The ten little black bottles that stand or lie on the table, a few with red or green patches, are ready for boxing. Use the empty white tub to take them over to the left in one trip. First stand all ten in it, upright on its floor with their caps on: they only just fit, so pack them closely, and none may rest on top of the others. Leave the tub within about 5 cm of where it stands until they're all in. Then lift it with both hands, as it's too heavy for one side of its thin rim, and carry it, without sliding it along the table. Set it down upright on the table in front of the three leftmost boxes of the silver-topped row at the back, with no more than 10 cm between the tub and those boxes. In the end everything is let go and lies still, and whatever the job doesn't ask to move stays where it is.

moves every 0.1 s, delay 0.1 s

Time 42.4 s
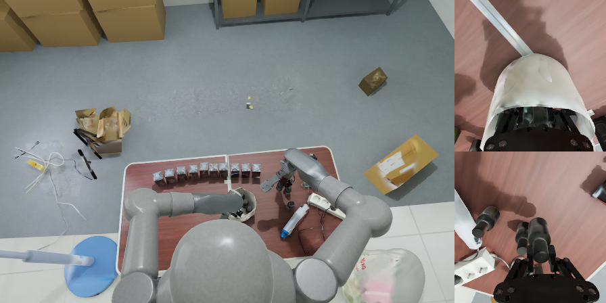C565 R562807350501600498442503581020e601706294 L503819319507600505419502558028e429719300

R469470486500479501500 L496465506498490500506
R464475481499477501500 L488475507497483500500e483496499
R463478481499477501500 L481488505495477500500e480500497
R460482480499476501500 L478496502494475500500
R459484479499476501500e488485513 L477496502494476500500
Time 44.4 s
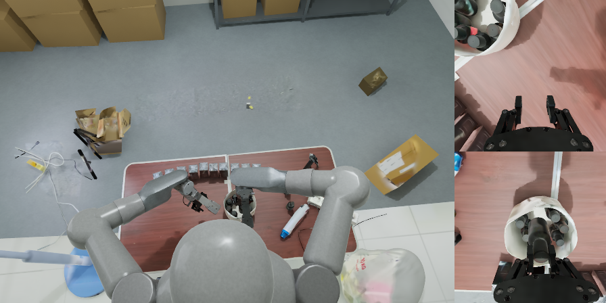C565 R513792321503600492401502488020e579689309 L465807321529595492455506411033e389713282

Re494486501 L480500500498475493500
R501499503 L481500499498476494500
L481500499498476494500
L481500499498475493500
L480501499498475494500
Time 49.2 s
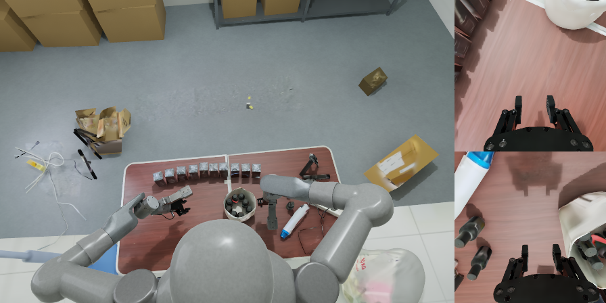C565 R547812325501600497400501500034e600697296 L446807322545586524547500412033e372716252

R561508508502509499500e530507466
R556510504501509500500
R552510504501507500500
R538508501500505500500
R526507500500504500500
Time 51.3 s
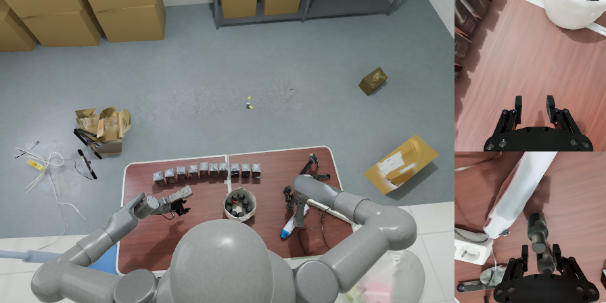C565 R576821330500600500401500514034e611700284 L446807322545586524547500412033e372716252

R500512500
R500506501500500499494
R500502501500500499494
R500500502501500500487e501503497
R500500502501501500487e502503497
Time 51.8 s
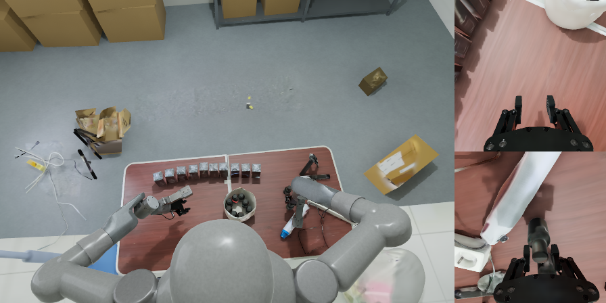C565 R576825330501600501401501513025e610702286 L446807322545586524547500412033e372716252

R500500500500501500487
R499499500500500500488
R497489501500500500494
R494479501500500500494
R483465504501500501494
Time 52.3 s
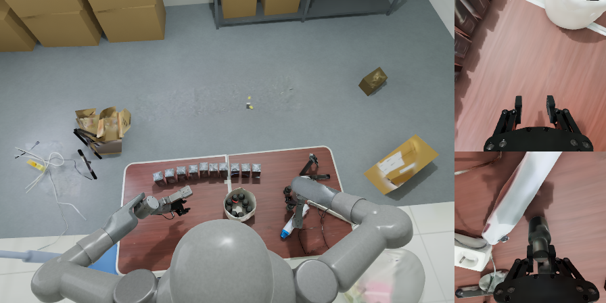C565 R575822329502600499401502514020e610701285 L446807322545586524547500412033e372716252

R472456504501500501504
R461454505
R455457505
R449463504e491497513
R446466504e486499519
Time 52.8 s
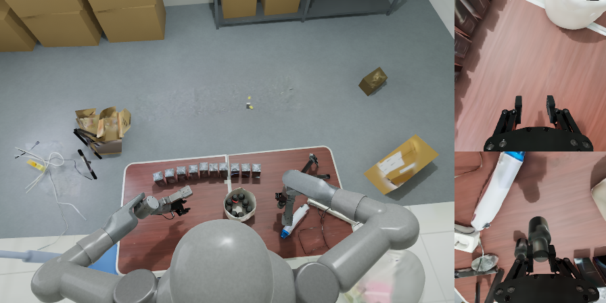C565 R556801328502600500401502515020e608696287 L446807322545586524547500412033e372716252

R442474501
R441478502
R440483502
R439487502
R444494501
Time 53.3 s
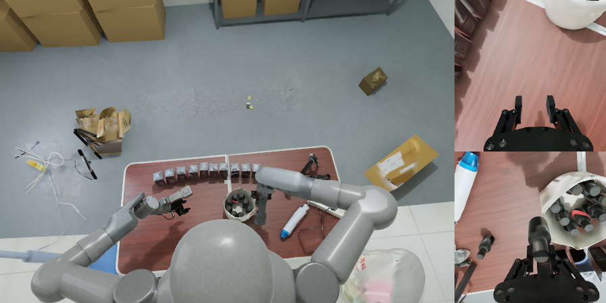C565 R530792327501600500401501515020e597695299 L446807322545586524547500412033e372716252

R448499500
R464501500e467492519
R476501500e475487513
R492498504
R496498502
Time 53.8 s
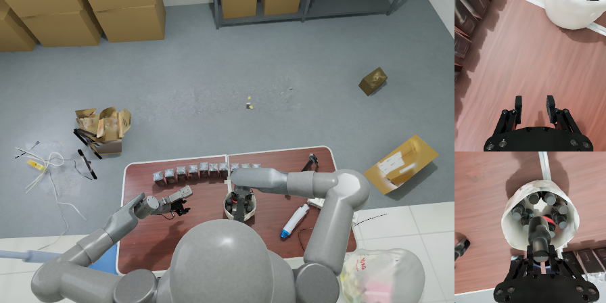C565 R511792326501600500401501513020e581693309 L446807322545586524547500412033e372716252

R499498502
R499498502
R499499502
R499499501
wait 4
R501511500499500498500
R501523500498500497500
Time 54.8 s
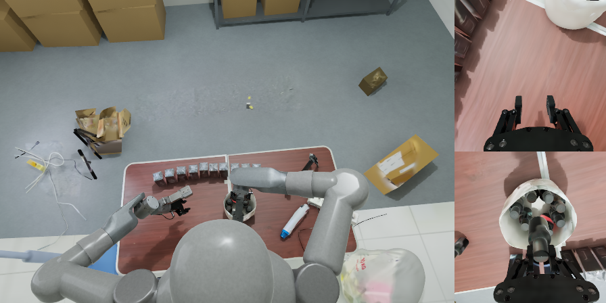C565 R511793327501600500401501514020e579694309 L446807322545586524547500412033e372716252

R501535498498500497500
R500541497e485515505
R500533497e488510504
R501522498
R501516499
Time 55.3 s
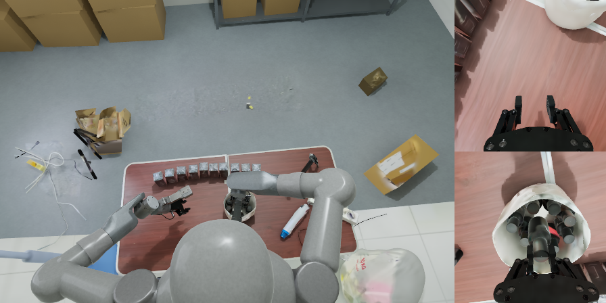C565 R511808327504600499401504514020e574700311 L446807322545586525547500412033e372716252

R501516499
R503518498
R504521496
R507525495
R509528494
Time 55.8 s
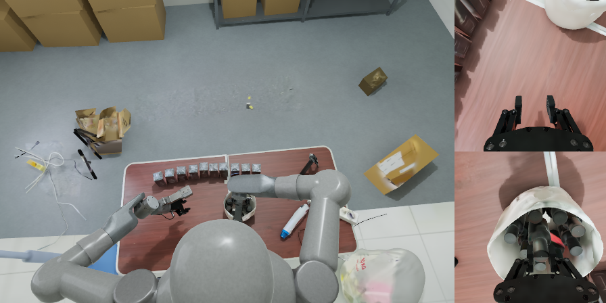C565 R512817326504600499401504514020e572704311 L446807322545586525547500412033e372716252

R508522495
R504515496
R500507499500500500514
R500503498500500500508
hold
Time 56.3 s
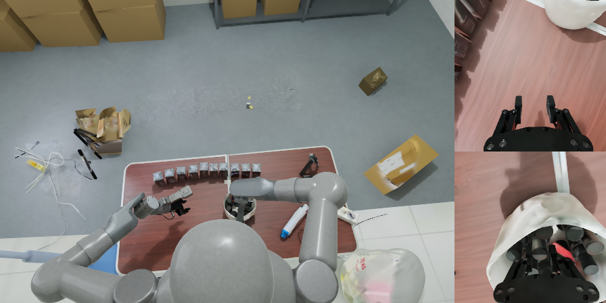C565 R514824325504600499401504514029e572708310 L446807322545586525547500412033e372716252

hold
R500492500
R499482500
R504468505500501501506
R510460509500502501506
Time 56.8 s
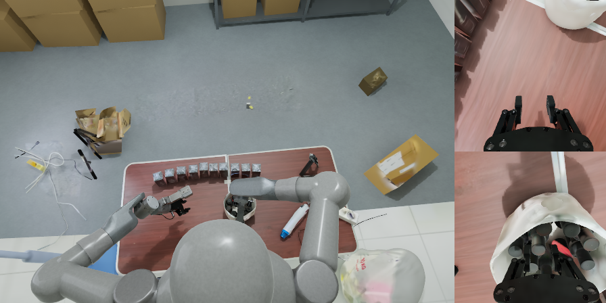C565 R514817324504600498401504515030e576705309 L446807322545586525547500412033e372716252

R531473517501506501500
R548489521502509501500
R559499521501510500500e540500478
R558501521501510500500e536503477
R558505520500511500500
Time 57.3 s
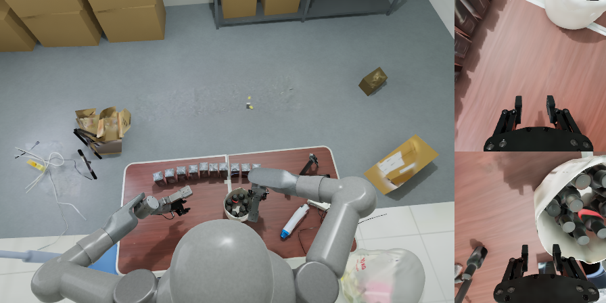C565 R537811335503600500404503528034e590699303 L446807322545586525547500412033e372716252

R557506520500511501500
R558508520501511500500
R559509519501511500500
R554510517500509500500e514509485
R550510516500509500500e510511488
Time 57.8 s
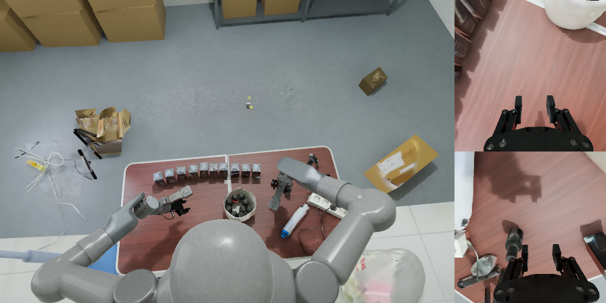C565 R565814347502600500410501544034e601700296 L446807322545586525547500412033e372716252

R534508510500507501500
R524506506500504500500
R511503503
R504501500
hold
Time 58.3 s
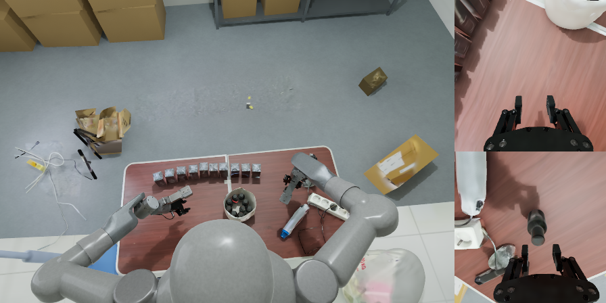C565 R575817350501600501414501551034e603703293 L446807322545586525547500412033e372716252

hold
R500506499
R500512498
R500517497
R501519498
R501516498
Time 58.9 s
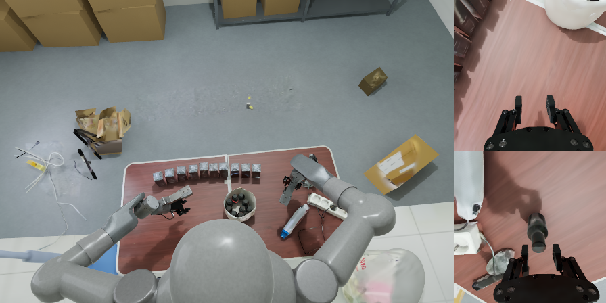C565 R575822350501600501414500550034e601705294 L446807322545586525547500412033e372716252

R500512498
R500506499500500500494
R500502500500500500494
R501501500500501500487
R501501500500501500487
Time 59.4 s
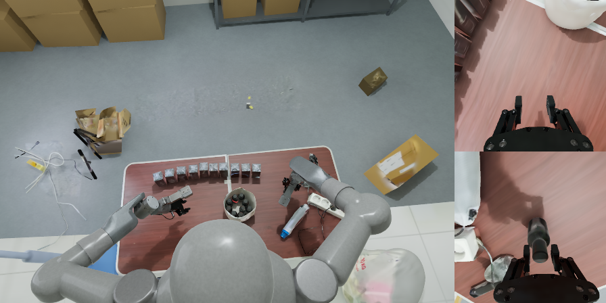C565 R575825349501600500414500550027e600707295 L446807322545586525547500412033e372716252

R500500500500500500487
R500500500500500500488
R498489500500501500494
R497478499500501500494
R485461499501504500494
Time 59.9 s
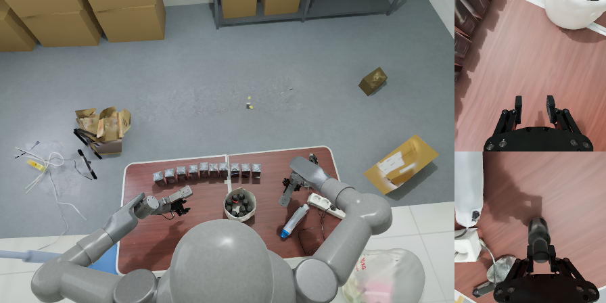C565 R575822348501600499414501551020e601705294 L446807322545586525547500412033e372716252

R473451497501507500504
R458452495501507501500e508489493
R452457493501508501500e503493498
R444466488501508502500
R442470487501507501500
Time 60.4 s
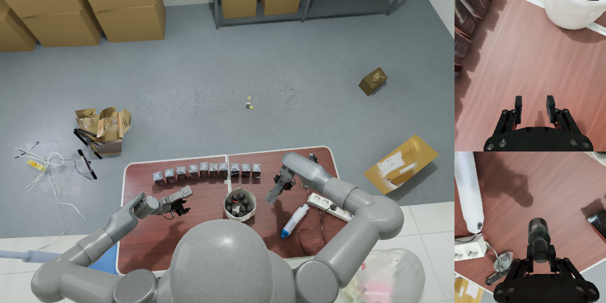C565 R555801343502600500424502565020e603700294 L446807322545586525547500412033e372716252

R439475486501506501500
R438478487501506500500
R436484485500506500500
R435487485500506501500
R439494485500506501500e462497525
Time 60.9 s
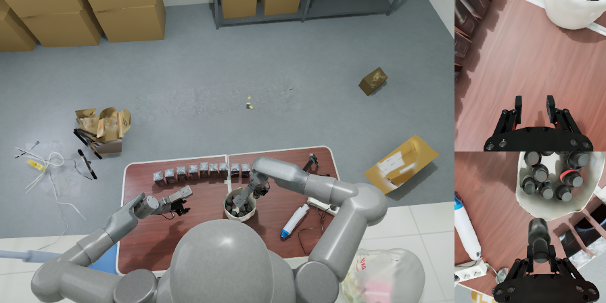C565 R524791334501600500434501575020e592699302 L446807322545586525547500412033e372716252

R443499485500506501500e459497524
R460500491501504499500
R474501494500502500500
R487501497
R495501499e495497502
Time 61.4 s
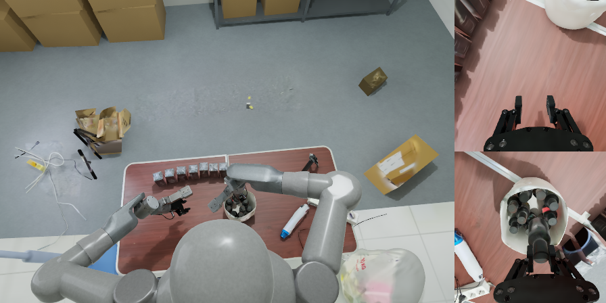C565 R507791329501600499440501580020e578699310 L446807322545586525547500412033e372716252

Re497495501
R500499502
R500498502
hold
hold
hold
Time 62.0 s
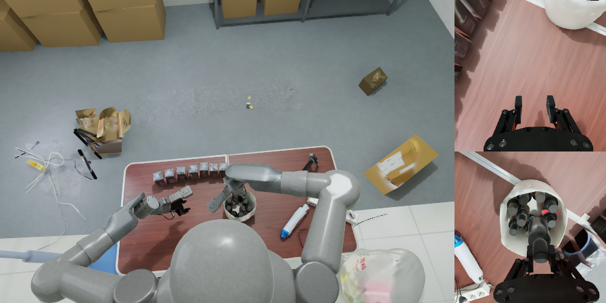C565 R506792329501600499440501580020e577699310 L446807322545586525547500412033e372716252

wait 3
R500510499
R501519498
R502532495
R501540496
R501534496
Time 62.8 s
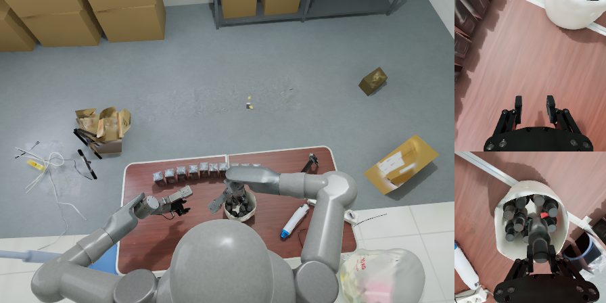C565 R506800329500600500440500580020e576702310 L446807322545586525547500412033e372716252

R501524496
R500517498
R500515497
R500514498
R501514498
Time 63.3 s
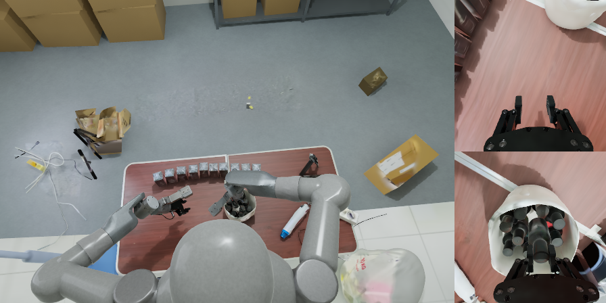C565 R506811329500600500440501580020e574709310 L446807322545586525547500412033e372716252

R501518498
R501522498
R501525497
R501526496
R500521496
